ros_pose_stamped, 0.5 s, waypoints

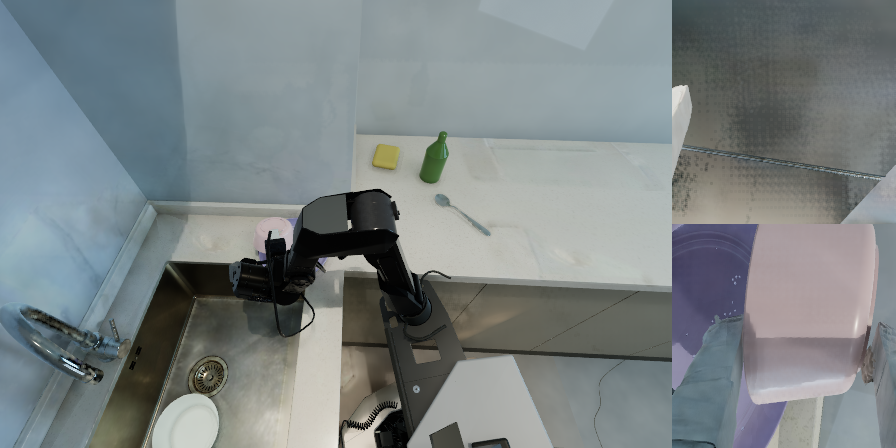R 288 -512 298, 18 -87 -46, -7 -47 88, 54. L 145 330 346, 94 0 -35, -1 -100 -3, 101. Camera 192 -59 964, -8 -59 -80, -99 13 0
right_pose: {position: {x: 0.2876, y: -0.5115, z: 0.2980}, orientation: {x: 0.853, y: 0.016, z: 0.093, w: 0.513}}
right_gripper: {position: 0.0543}
left_pose: {position: {x: 0.1448, y: 0.3300, z: 0.3457}, orientation: {x: -0.823, y: 0.012, z: -0.568, w: 0.008}}
left_gripper: {position: 0.1010}

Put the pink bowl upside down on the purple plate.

right_pose: {position: {x: 0.2455, y: -0.5077, z: 0.2879}, orientation: {x: 0.862, y: 0.065, z: 0.047, w: 0.501}}
right_gripper: {position: 0.0132}
